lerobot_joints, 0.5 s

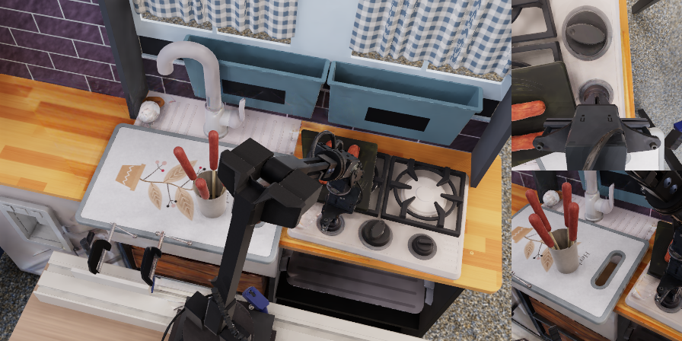R joints -27 15 29 0 46 74, 262 -130 29, -1 0 -100, -98 19 1, 8. Camera -223 -94 878, 54 11 -84, 22 -98 1
{"j1.pos": -26.6, "j2.pos": 15.0, "j3.pos": 29.0, "j4.pos": 0.3, "j5.pos": 45.6, "j6.pos": 74.1, "grip.pos": 14}

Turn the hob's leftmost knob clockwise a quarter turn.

{"j1.pos": -26.7, "j2.pos": 12.7, "j3.pos": 29.8, "j4.pos": 0.2, "j5.pos": 46.9, "j6.pos": 74.0, "grip.pos": 13}
